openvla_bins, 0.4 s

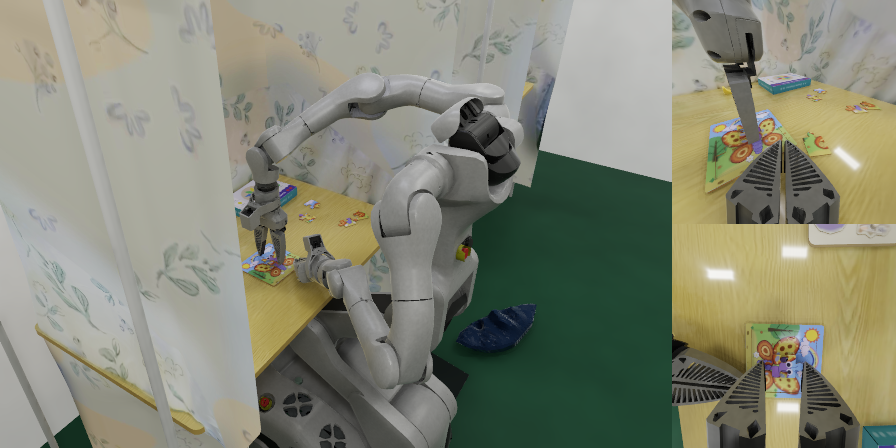R -195 95 1683, -1 83 56, -82 -33 47, 66. L -109 113 1679, -36 -4 93, 91 -23 34, 4. Camera 1061, 0 -83 -56

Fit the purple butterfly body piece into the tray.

128 128 128 128 128 128 134 128 128 128 128 128 128 9
